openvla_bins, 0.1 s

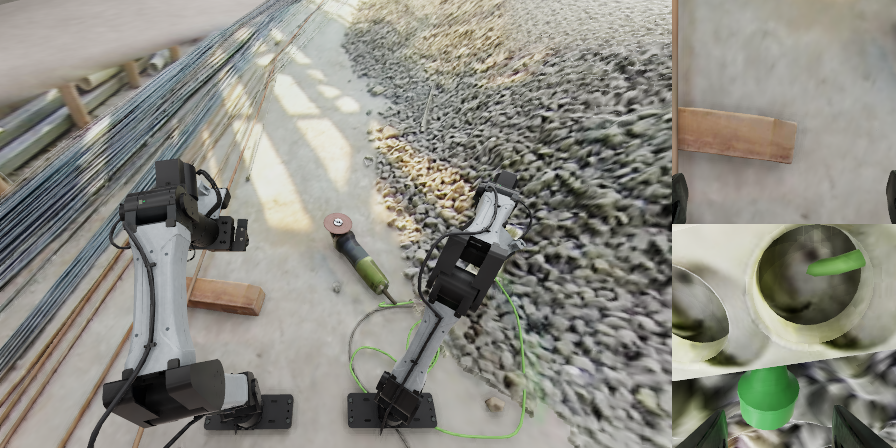R 421 37 871, 27 40 88, -80 60 -3, 50. L -251 37 659, 4 24 97, 100 -1 -3, 98. Camera 821, -3 -66 -75

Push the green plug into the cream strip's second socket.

128 129 130 128 128 128 128 128 128 128 128 128 128 255
